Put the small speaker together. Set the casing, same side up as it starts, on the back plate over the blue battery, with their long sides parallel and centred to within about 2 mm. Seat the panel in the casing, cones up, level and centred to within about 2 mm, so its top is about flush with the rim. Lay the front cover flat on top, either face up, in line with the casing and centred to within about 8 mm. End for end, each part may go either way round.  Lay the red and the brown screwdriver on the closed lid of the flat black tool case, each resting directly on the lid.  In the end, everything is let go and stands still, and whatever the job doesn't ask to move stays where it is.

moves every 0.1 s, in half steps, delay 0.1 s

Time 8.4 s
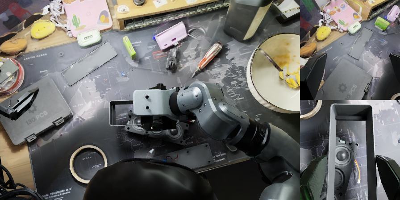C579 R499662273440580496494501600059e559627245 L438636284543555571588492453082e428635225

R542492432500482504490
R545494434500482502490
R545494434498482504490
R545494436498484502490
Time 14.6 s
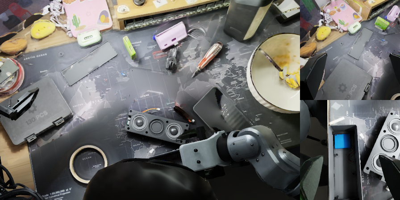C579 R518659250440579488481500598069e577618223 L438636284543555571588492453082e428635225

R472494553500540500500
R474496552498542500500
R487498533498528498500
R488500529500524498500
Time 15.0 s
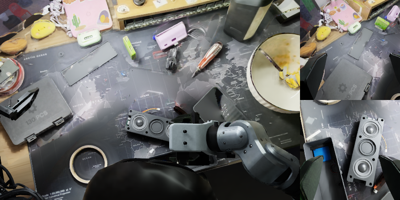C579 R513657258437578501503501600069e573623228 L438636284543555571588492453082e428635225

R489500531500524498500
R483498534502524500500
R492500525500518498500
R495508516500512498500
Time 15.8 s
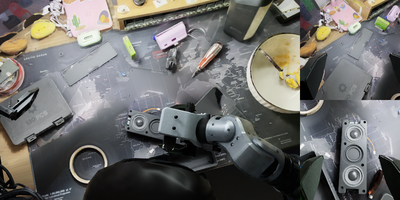C579 R510659264439579511520502598069e568628233 L438636284543555571588492453082e428635225

R495518510502506500500
R493514509
R497510506
R498506504
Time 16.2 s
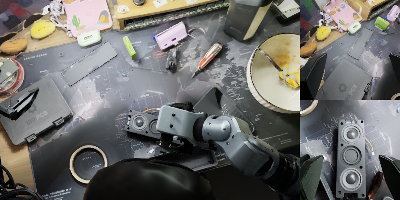C579 R509661265439578513523502597069e567630233 L438636284543555571588492453082e428635225

R498502502
hold
hold
R496526502502502498500
R492550503
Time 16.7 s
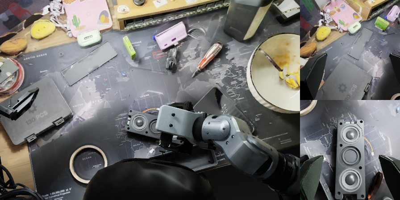C579 R509662266440578513523501597069e566630232 L438636284543555571588492453082e428635225

R490564503
R490564503502502500500
R490552503
R492540503
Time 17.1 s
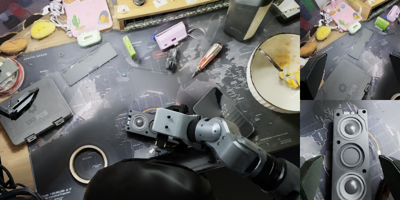C579 R508672266440579514525501597069e565633230 L438636284543555571588492453082e428635225

R494522502502498500471
R498510498500498500471
R498502498500498500483
R498500498500500500488
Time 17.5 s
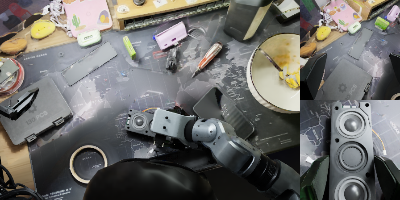C579 R507675266440579515525500597054e564634230 L438636284543555571588492453082e428635225

R498500498500500500488
R498500498500500500488
R498484498
R500468498
R498448500
R496434502
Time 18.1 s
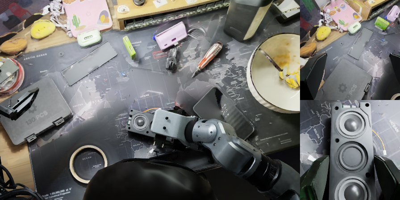C579 R507673266442580515525500597054e564634230 L438636284543555571588492453082e428635225

R496434500
R498438500
R498458500
R498478500
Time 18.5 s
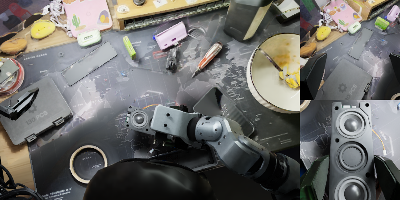C579 R507664266442580515525500597054e564632233 L438636284543555571588492453082e428635225

R496490500
R494492501
R496492500
R496492502
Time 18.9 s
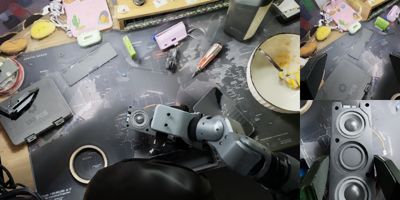C579 R507663266442580515526500597054e564632234 L438636284543555571588492453082e428635225

R496494502
R498496502
hold
hold
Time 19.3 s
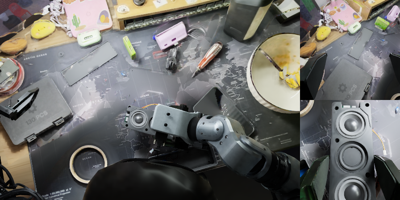C579 R507662266441579515525500597054e564632234 L438636284543555571588492453082e428635225

hold
hold
R513498483500488500490
R523498468500476500490
R534498451500466500490
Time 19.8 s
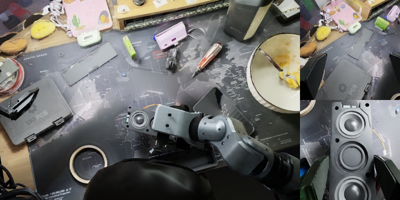C579 R509661265441579513522500598054e566630233 L438636284543555571588492453082e428635225

R527498442498460502490
R533498441500460502490
R531496443500460504490
R521498460500472502490
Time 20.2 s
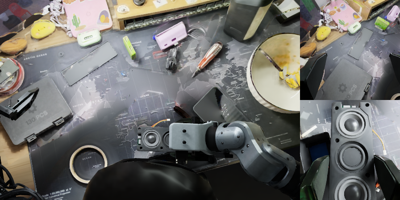C579 R515661257439579499500501600054e574623227 L438636284543555571588492453082e428635225

R518498470502476502490
R520502472502478502490
R525506468500478500490
R516504479500484500490
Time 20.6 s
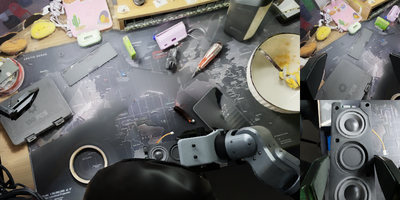C579 R518661251439578490484500599054e577618223 L438636284543555571588492453082e428635225

R511510487500490500490
R511516489
R511522489498496498490
R511522489
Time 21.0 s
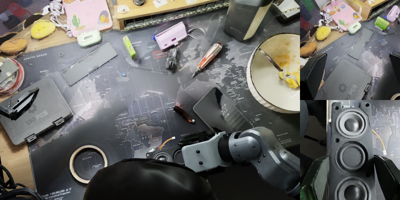C579 R520661249439578487477499597054e578617221 L438636284543555571588492453082e428635225

R509522491498496498490
R509520489
R507518489498496498490
R505514490
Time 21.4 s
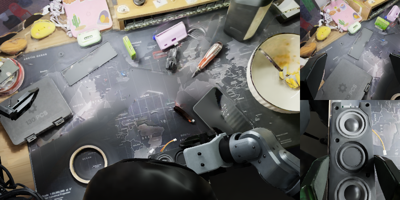C579 R521664248439578486475498597054e578617220 L438636284543555571588492453082e428635225

R505510492
R503508494
R503506494
R503506494
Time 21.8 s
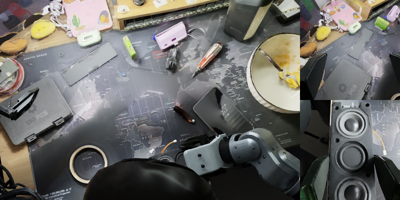C579 R521665248440578485473498596054e578617220 L438636284543555571588492453082e428635225

R501506494
R502506496
R502504498
hold
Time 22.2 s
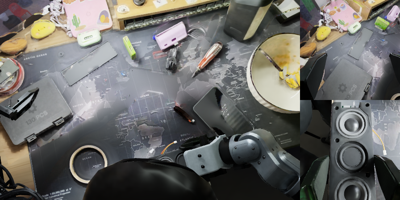C579 R521665247440579484474499596054e578618220 L438636284543555571588492453082e428635225

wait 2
R500506500
R500512500
R500514500
R498514500
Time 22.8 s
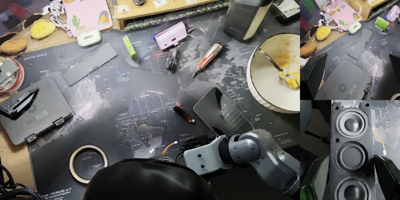C579 R521667247440579484474500597054e578618220 L438636284543555571588492453082e428635225

R498514498
R498514500
R498514500
R498514500
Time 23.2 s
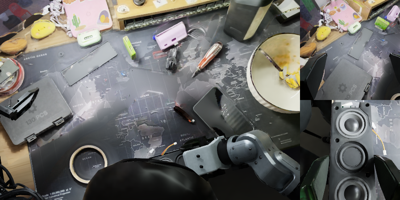C579 R521669247441579484474501597054e577620220 L438636284543555571588492453082e428635225

R498512500
R498508500502500500514
R498504500502500502511
R500502500500502500507
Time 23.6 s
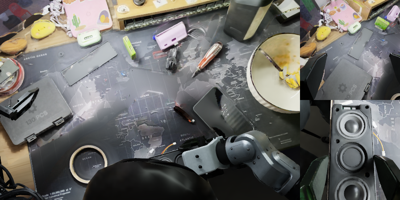C579 R521671247440579484474500596059e577621220 L438636284543555571588492453082e428635225

hold
hold
hold
R500494502
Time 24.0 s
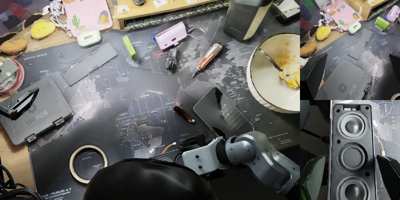C579 R521671247440579484474500597063e577621219 L438636284543555571588492453082e428635225

R500488500
R500484500
R500480502
R500480500
R500486500
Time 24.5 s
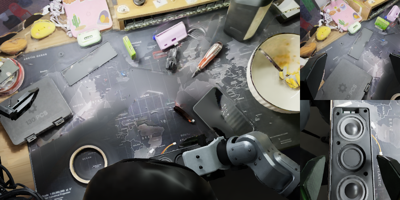C579 R521669247440579485475499597063e577620219 L438636284543555571588492453082e428635225

R500486502
R500484502
R500480502
R500480502
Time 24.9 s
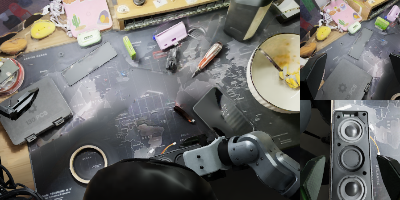C579 R521667247440579485475500597063e578618219 L438636284543555571588492453082e428635225

R500480502
R500482502
R500488500
R500494500
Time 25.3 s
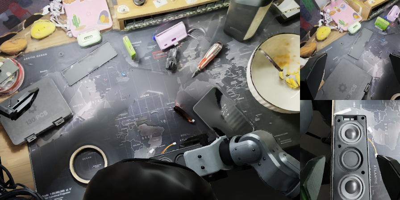C579 R521664247440579485475500597063e578617220 L438636284543555571588492453082e428635225

R500496502
hold
hold
hold
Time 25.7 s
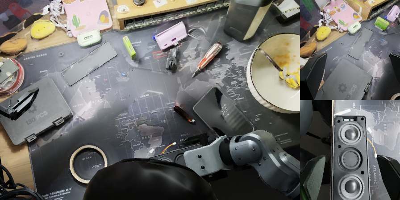C579 R521664247440579485475500597063e578617220 L438636284543555571588492453082e428635225

hold
hold
hold
L513518513496510504479
L524536526495520508479
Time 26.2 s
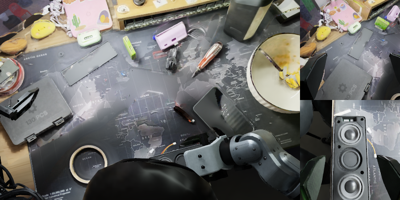C579 R521664247440579485475500597063e578617220 L439636284544555571588492453077e428635225

L535554537491528513488
L537560539489532515500
L542562541489534515500e496490522
L540564541489534515500e494486527
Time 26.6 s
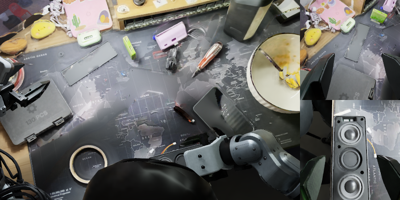C579 R521664247440579485475500597063e578617220 L444644290550562561580495440061e429636229

L546562540489536513500
L546562540489534513500
L528542526493522509500
L522540520493518509500
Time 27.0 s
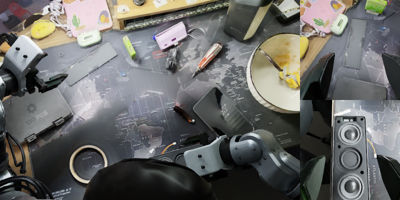C579 R521664247440579485475500597063e578617220 L451654297555569547567497426061e429634235

L520536522495518508500
L520534526497518510500
L511528517497512508500
L507524511499508506500
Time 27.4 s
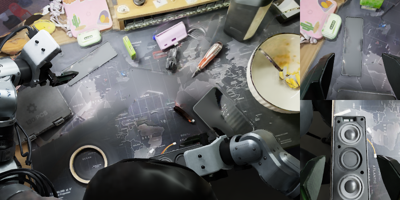C579 R521664247440579485475500597063e578617220 L455661300557573538559496419061e431633239

L505520510500504504500
L505518510
L505512510502504502500
L505508510
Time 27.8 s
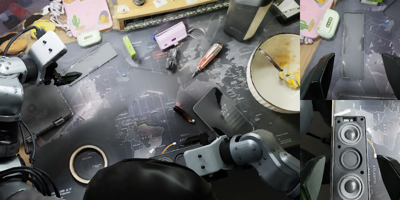C579 R521664247440579485475500597063e578617220 L456665301557574535557495418061e432634241

L503508510
L505508510
L503506510502502504500
L503504510
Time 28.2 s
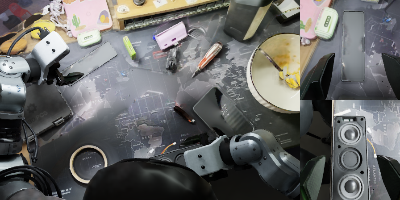C579 R521664247440579485475500597063e578617220 L456668301557575534556495417061e433634241

L503500508
L501496508
L502494506
L501494506
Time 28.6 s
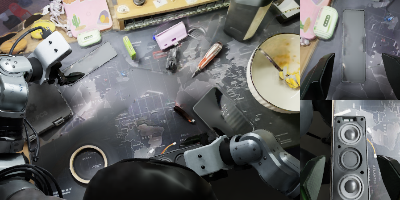C579 R521664247440579485475500597063e578617220 L456669302556576534555496417061e433634242

L501494506
L502494506
L500496504
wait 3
L502522504
L505546508502502498500
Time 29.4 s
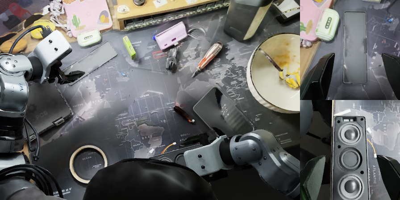C579 R521664247440579485475500597063e578617220 L457668302556575535555497417061e433635242

L507562507
L506564505
L506552503
L504542502
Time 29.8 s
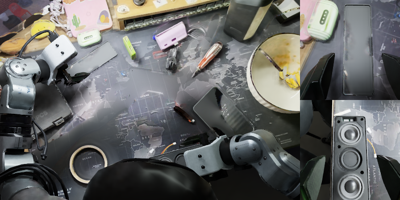C579 R521664247440579485475500597063e578617220 L458677304557574535555497417061e436637242

L502526500498500502473
L502514498498502502473
L502504498498502502485
L502504498498502500489
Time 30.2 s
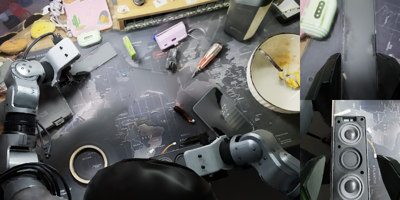C579 R521664247440579485475500597063e578617220 L458681304557574535555498416046e438638243

L502504498498500500489
L500504498498500500489
L500482496
L502458496
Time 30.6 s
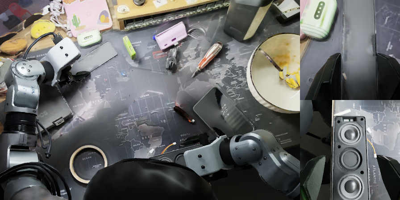C579 R521664247440579485475500597063e578617220 L458681304557575535555498416046e437638243

L502436498
L502430500
L502452500
L504474502
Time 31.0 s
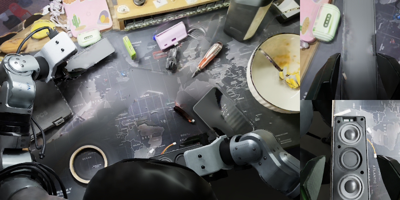C579 R521664247440579485475500597063e578617220 L457672304555576535555499416046e435636243

L504490502
L502492502
L500492502
L502492502
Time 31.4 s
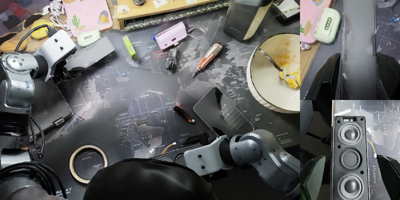C579 R521664247440579485475500597063e578617220 L458671304555576534555498416046e435635243

L500494502
hold
hold
hold
